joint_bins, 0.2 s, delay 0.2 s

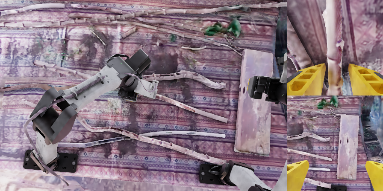R joints -13 76 95 -83 -7 -10, 274 -370 309, 46 2 -89, -1 -100 -3, 94. L joints -41 120 89 -54 11 59, 290 34 44, -5 -19 -98, -98 20 2, 38. Camera 52 -17 1045, 22 2 -98, 8 -100 0

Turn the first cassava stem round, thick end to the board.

128 128 128 128 128 128 255 128 129 127 130 128 128 104
